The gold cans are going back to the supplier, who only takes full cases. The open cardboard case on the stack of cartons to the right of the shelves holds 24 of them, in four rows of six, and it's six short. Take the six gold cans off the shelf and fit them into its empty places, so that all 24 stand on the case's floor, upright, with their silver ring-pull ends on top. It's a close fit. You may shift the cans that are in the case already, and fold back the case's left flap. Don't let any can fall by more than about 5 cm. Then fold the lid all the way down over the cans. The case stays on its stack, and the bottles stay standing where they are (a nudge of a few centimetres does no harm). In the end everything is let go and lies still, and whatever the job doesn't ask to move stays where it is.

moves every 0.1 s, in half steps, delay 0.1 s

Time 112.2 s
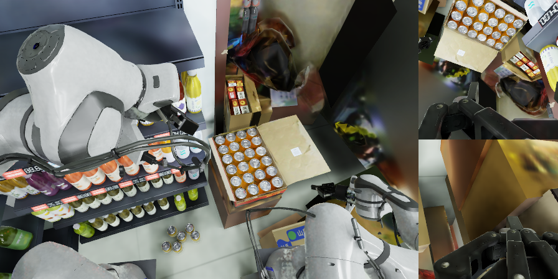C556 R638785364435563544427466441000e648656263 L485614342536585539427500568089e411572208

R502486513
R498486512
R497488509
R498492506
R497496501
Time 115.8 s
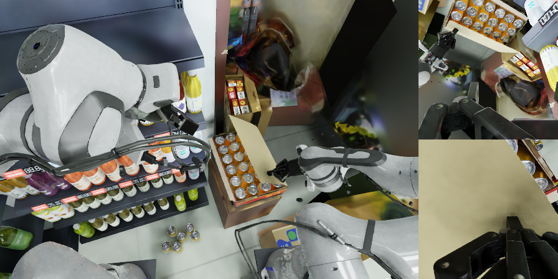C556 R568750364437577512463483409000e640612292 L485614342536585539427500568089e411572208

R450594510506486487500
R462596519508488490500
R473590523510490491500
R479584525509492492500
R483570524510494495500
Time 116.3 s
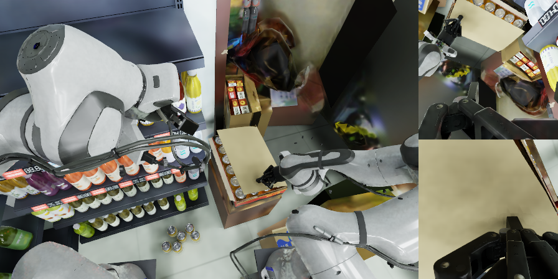C556 R561765362441581506471485406000e635620307 L485614342536585539427500568089e411572208

R486556523510494495500
R490538522510496497500
R494524519510498497500
R496516518508500496500
R496516518507500498500
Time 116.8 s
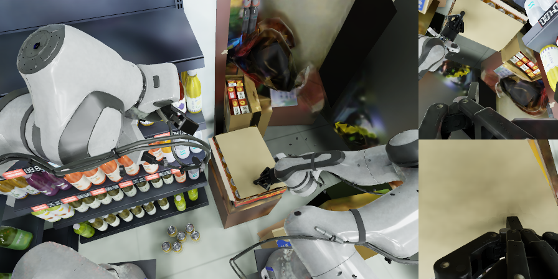C556 R560770363442581505473486405000e633625311 L485614342536585539427500568089e411572208

R496516518507500498500
R496516518507500498500
R504502514507502498500
R509486510507502498500
R522456503505504498540
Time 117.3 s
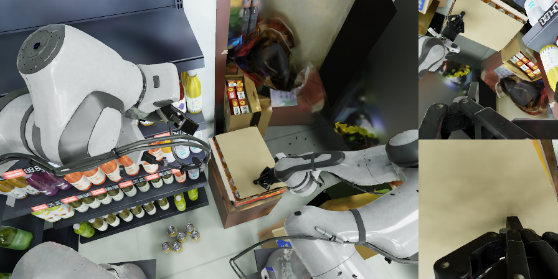C556 R559770363442581505474488404000e634623310 L485614342536585539427500568089e411572208

R535426497505504498540
R546392488504502499540
R550368477503500499540
R547372467500498500540
R541386461499498497540
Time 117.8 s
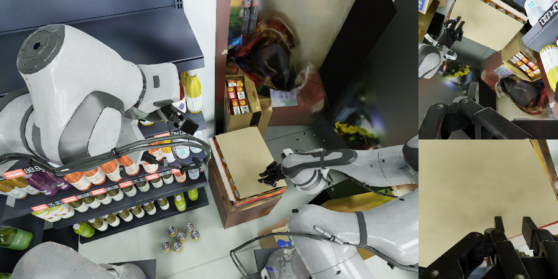C556 R567757365442581509471490405038e636615303 L485614342536585539427500568089e411572208

R524422466499496497540
R508450471499496497540
R498470480498496499534
R494480487500498500525
R494482492500498500516
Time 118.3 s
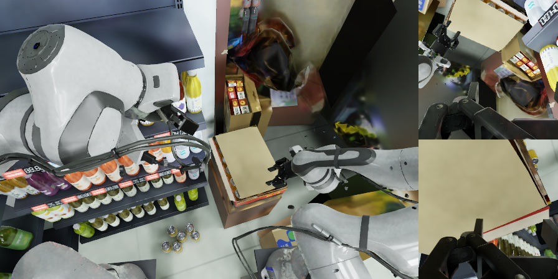C556 R570750361443581508472490405081e636606295 L485614342536585539427500568089e411572208

R496482492500498500508
R500484494
R504488495
R506492496
R503498497
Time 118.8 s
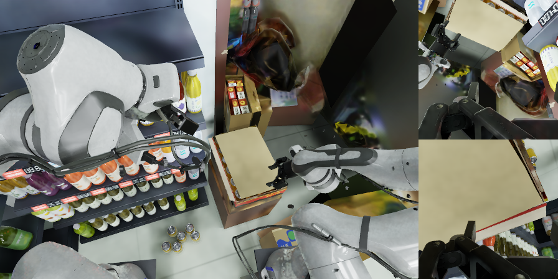C556 R570747361442581508473490404089e636605294 L485614342536585539427500568089e411572208

hold
hold
R497502503
R499502504
R499502504
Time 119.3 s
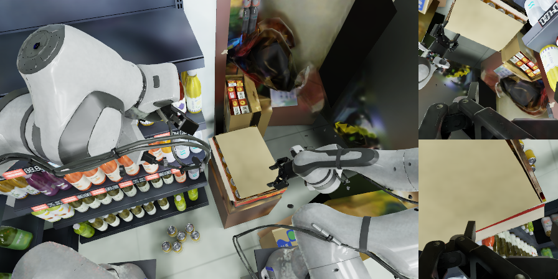C556 R570747360443582508473490404089e636604293 L485614342536585539427500568089e411572208

R499502504
R499502504
R499502504
R499502504
R499502504
R499502504
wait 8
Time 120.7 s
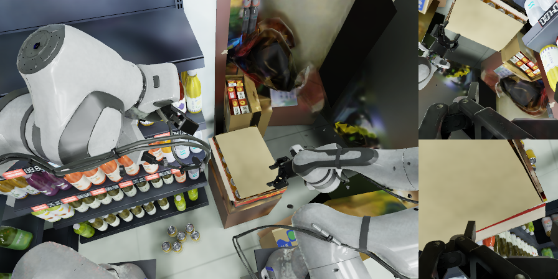C556 R570747361443582508473490404089e636604293 L485614342536585539427500568089e411572208

hold
hold
hold
hold
hold
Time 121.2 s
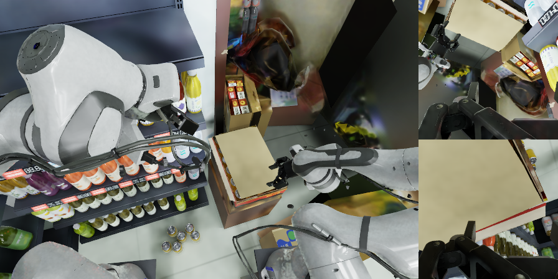C556 R570747361443581508473490404089e636605293 L485614342536585539427500568089e411572208

hold
hold
hold
hold
hold
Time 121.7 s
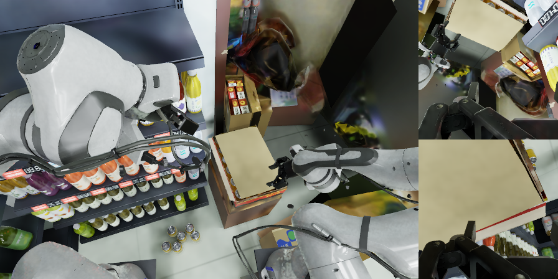C556 R570747361443581508473490404089e636605293 L485614342536585539427500568089e411572208

done
